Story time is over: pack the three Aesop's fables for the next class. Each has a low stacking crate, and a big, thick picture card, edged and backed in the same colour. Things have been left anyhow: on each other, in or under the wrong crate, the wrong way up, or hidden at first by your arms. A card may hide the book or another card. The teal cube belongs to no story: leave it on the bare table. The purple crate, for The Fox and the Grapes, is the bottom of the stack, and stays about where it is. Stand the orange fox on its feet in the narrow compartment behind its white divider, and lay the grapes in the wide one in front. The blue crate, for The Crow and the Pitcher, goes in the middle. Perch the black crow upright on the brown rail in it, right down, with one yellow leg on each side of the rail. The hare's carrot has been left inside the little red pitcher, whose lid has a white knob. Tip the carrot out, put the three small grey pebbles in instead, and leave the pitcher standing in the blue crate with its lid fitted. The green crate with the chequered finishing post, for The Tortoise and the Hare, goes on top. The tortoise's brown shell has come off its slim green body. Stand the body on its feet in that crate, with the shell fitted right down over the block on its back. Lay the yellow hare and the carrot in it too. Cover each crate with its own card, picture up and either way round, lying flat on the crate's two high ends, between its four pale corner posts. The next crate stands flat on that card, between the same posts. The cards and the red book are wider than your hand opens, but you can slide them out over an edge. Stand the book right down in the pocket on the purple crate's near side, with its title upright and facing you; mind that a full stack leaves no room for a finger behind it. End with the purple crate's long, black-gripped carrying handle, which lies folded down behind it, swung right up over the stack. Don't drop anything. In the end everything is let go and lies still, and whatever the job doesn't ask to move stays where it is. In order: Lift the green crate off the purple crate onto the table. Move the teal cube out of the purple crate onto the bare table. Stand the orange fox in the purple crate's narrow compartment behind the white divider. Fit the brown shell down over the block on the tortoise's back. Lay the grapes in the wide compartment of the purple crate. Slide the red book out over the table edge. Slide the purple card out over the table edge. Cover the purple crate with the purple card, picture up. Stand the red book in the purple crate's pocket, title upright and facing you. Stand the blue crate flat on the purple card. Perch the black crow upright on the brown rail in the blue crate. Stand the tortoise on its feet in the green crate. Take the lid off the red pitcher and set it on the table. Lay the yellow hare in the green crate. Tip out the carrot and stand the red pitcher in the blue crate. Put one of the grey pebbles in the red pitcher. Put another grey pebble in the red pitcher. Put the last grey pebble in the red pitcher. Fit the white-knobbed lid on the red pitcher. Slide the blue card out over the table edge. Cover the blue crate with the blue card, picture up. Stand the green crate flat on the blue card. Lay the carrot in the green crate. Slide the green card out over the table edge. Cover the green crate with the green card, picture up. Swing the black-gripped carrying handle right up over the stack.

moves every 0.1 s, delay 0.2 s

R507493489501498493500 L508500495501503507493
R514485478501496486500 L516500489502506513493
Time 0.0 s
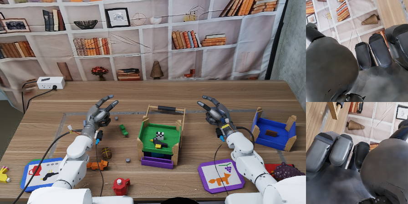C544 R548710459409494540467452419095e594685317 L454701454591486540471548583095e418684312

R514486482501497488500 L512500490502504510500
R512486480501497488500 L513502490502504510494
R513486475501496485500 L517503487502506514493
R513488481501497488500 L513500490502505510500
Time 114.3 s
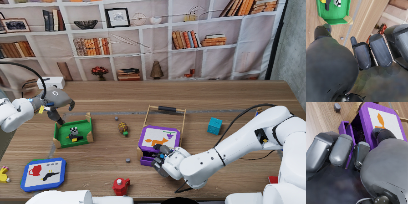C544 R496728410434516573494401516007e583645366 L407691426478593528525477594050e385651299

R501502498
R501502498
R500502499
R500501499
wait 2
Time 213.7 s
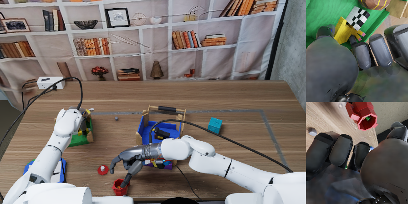C544 R464725374466582455556479420069e592680332 L409742451472596490466500594036e411672329

R500508500
R500507500
R500507500
R500507499
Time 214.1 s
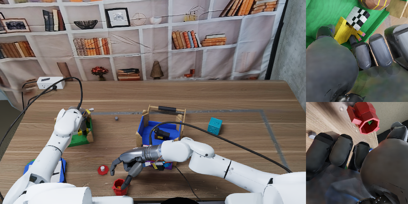C544 R463728374466582454556479420069e591680332 L409742451472596490466500594037e411672329

R500508499
R500508499
R500509499
R500507500
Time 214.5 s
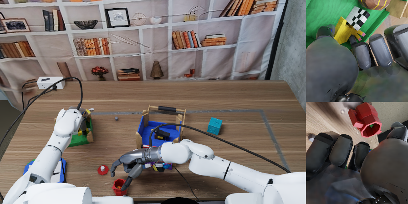C544 R463731374466582454556479420069e591680331 L409742451472596490466500594037e411672329

R500507499
R500507500
R500508499
R501509499
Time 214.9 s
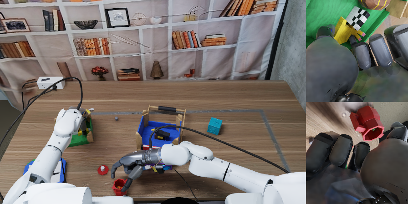C544 R463733374466582454557479420069e590681331 L409742451472596490466500594037e411672329

R500509499
R500507499
R500503499499500500460
R500501500499500500460
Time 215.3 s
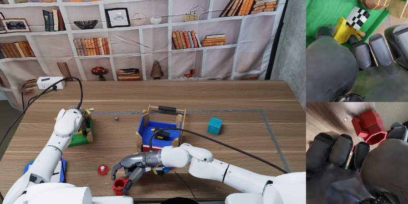C544 R464736374466582454556479420069e590681331 L409742451472596490466500594037e411672329

R500501500500500500476
R501501500500499500479
R501501500500500500479
R501501501500500500479
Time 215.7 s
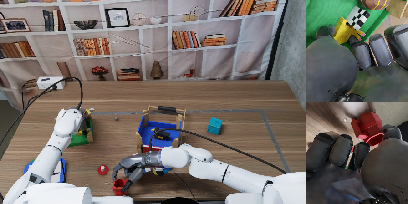C544 R463736374466582454557479421042e589681331 L409742451472596490466500594037e411672329

hold
hold
hold
hold
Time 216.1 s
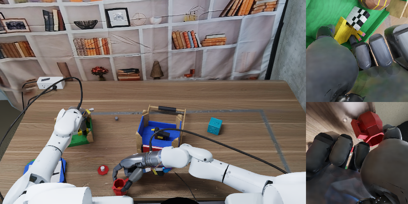C544 R463736374466582454557479421042e590681331 L409742451472596490466500594037e411672329

R500486500501500499490 L500494500
R500471500502499498490 L500488500
R498468501503498500490 L498488500
R497457502505497498490 L497475500501499498500
R499447501506497494490 L498462499502499495500
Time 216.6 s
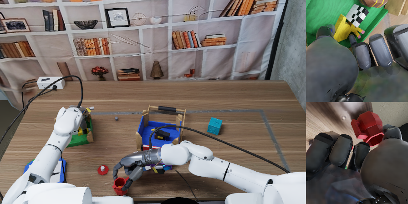C544 R464729374468583455557479421042e591679333 L410739451473596491466500594037e410671329

R497432502509495494490 L503451505504498492500
R498431503509495494490 L507450507504497490500
R504443506508495495490 L517471512504498491505
R510454508508496495490 L523491516504498492505
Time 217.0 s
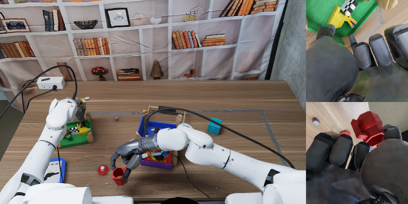C544 R465707374481590461559479422042e591674341 L413722452485599494464500593038e409670328

R515462510507497495490 L531504516503498492500
R509474507505497497490 L520505510501499495500
R515481510505497497490 L519508510501499496500
R525484510505497496490 L522511514502498495500
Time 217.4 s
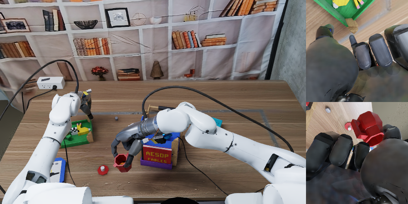C544 R469695377487594467561481423042e592668347 L422722457493600497463500593040e412672331

R531481516506497495490 L529515515502499494500
R519486511504498497490 L519510509501499496500
R520489511504498497490 L517509509501499497505
R527492511504497496490e521479501 L522512513502499496505
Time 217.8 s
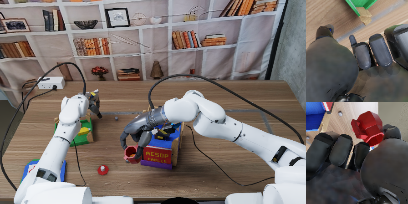C544 R480690382495596472563482424042e598661349 L431727462500600500461500592041e418673335

R533490517505498496490e524475500 L528515515501499494500
R522492513505499497490 L519511510500499496500
R521492511504498497490 L518509510501499497500
R526492511504497496490 L522511513502498496500
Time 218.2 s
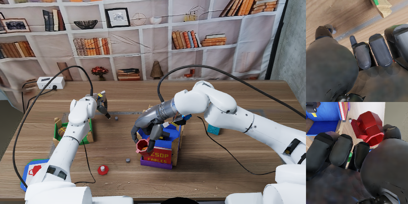C544 R491688387501597477564482425042e605655349 L440731467506600502460501592044e425674338

R533491517505498496490 L528515514501499494500
R522493512504499497490e515482497 L519510510501499496500
R522493512504498497490e514480498 L506503505
R527492513504497496490
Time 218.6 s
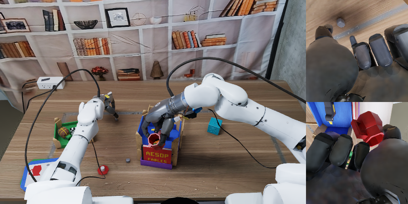C544 R501686392506598482565483426042e610649348 L448736472512599504459501591044e429673341

R534492517505498495490 L498500501
R522493512504499497490
R522493511503498497490
R527492512504497496490
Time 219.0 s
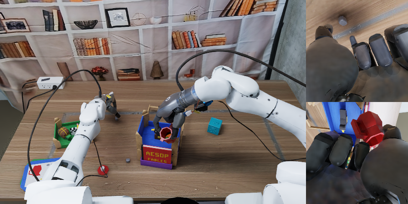C544 R511684397512599488567483428042e615643346 L448736472512599504459501591044e430673342

R534491517505498495490
R522493511503499497490e509483495
R522493511503499497490e509483496
R527493513504497496490
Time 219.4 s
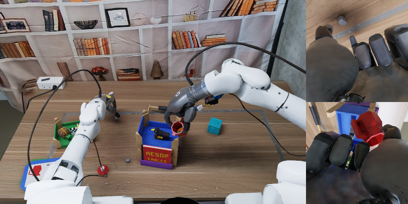C544 R521682402517598492567483428042e618638344 L448736472512599505459501591044e430673342

R533492516505497495490
R522494511503498497490
R522493511504499497490
R527493513504498496490
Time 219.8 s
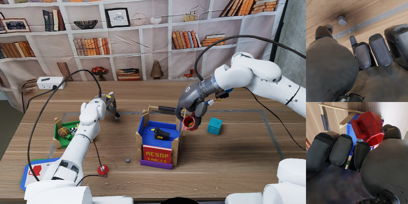C544 R531680407523597498569482430042e621633343 L448736472512599505459501591044e430673342

R533491516505498496490
R522493512504498497490
R522498511504498496490
R527502513505497495490
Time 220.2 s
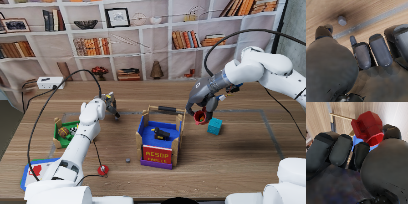C544 R542678412528596504570482431042e623631341 L448736472512599505459501591044e430673342

R533504516506497494490
R520501510504498496490
R512512506504498496490
R511525505505496495490
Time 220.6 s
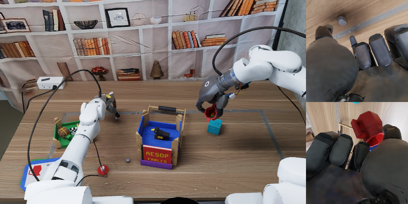C544 R553680417534593511571482432042e624630339 L448736472512599505459501591044e430673342

R512534502505496494490
R506523499503497496490
R500524497502497497490
R498530499503497496490
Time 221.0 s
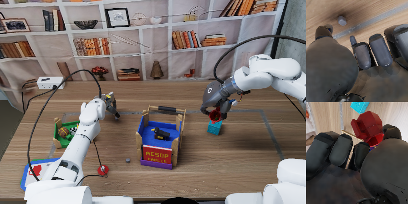C544 R557690420540589519572482433042e625632337 L448736472512599505459501591044e430673342

R498538496503497495490
R495526495502497498490e497517496
R494526495502497498490e497518496
R496531498503497497490
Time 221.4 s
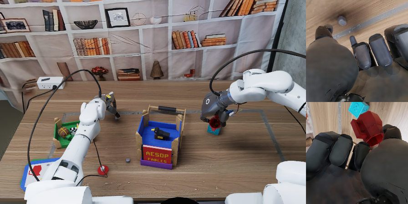C544 R558702420545585526573481435042e625637335 L448736472512599505459501591044e430673342

R496538495503497496490
R495527495502498497490
R494527495501497498490
R495531498503497497490
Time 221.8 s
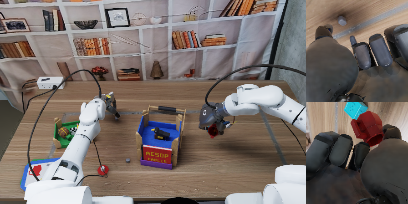C544 R558713420549582530574480436042e624642334 L448736472512599505459501591044e430673342

R496536495503497496490
R495525494501498498490
R494516495505497495490
R496514499511496491490
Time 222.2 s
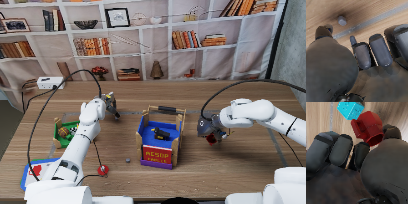C544 R557725419552578535575479437042e622647332 L448736472512599505459501591044e430673342

R493516494512495489490e496520488
R492516491512495489490e495521488
R491513492513495489490
R492513493513495489490
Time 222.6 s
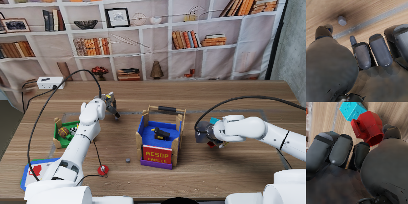C544 R558729421561561551575479437042e621653329 L448736472512599505459501591044e430673342

R491513492512495489490
R493512492512495489490
R493509493507497494490
R494509493507497494490
